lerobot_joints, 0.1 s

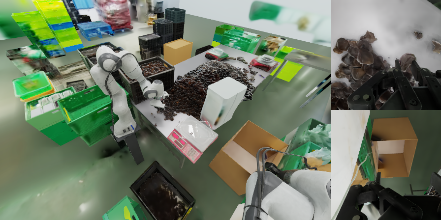R joints 3 -63 9 -160 5 125 7, 345 -440 399, 48 2 -88, 0 100 2, 87. L joints -21 -11 11 -169 5 158 -51, 321 445 77, 0 0 -100, -57 82 0, 25. Camera -131 -254 994, 40 54 -74, 80 -60 0
{"right_j1.pos": 3.4, "right_j2.pos": -63.4, "right_j3.pos": 8.7, "right_j4.pos": -160.0, "right_j5.pos": 4.6, "right_j6.pos": 125.5, "right_j7.pos": 6.8, "right_grip.pos": 99, "left_j1.pos": -20.8, "left_j2.pos": -11.3, "left_j3.pos": 10.7, "left_j4.pos": -168.9, "left_j5.pos": 5.4, "left_j6.pos": 158.2, "left_j7.pos": -51.4, "left_grip.pos": 29}

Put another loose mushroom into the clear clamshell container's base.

{"right_j1.pos": 3.4, "right_j2.pos": -63.4, "right_j3.pos": 8.7, "right_j4.pos": -160.0, "right_j5.pos": 4.6, "right_j6.pos": 125.5, "right_j7.pos": 6.8, "right_grip.pos": 100, "left_j1.pos": -20.2, "left_j2.pos": -12.5, "left_j3.pos": 10.8, "left_j4.pos": -169.6, "left_j5.pos": 6.1, "left_j6.pos": 158.1, "left_j7.pos": -51.4, "left_grip.pos": 29}
